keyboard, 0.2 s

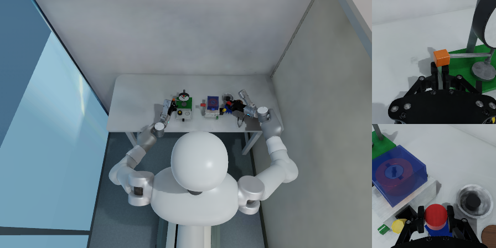R 296 1193 782, -62 47 63, 71 0 70, 31. L -87 1228 819, 30 17 94, 95 0 -30, 5. Camera 1303, 0 89 47, 100 0 0

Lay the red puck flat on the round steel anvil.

R> a9 r26 s9 e1 x10 L> x1
